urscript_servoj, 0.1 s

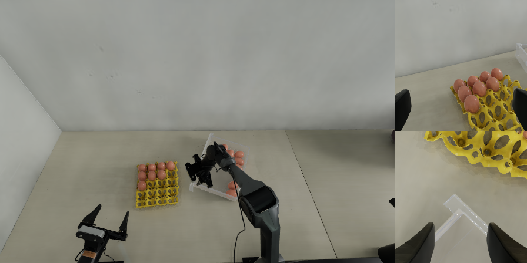R joints 24 117 -91 22 64 -99, 361 -60 110, -4 32 -95, 92 39 9, 49. L joints -9 1 0 -21 10 28, 182 254 215, 97 -21 -12, -22 -97 -13, 99. Camera -49 -26 968, 63 -4 -78, -3 -100 3
servoj([0.4272, 2.0352, -1.5933, 0.3766, 1.1195, -1.7212]) # right
rq_move(129) # right
servoj([-0.1597, 0.0196, 0.0061, -0.3652, 0.1792, 0.4896]) # left
rq_move(1) # left

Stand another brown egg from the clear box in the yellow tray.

servoj([0.3921, 1.9864, -1.5338, 0.2126, 1.1529, -1.7295]) # right
rq_move(132) # right
rq_move(0) # left
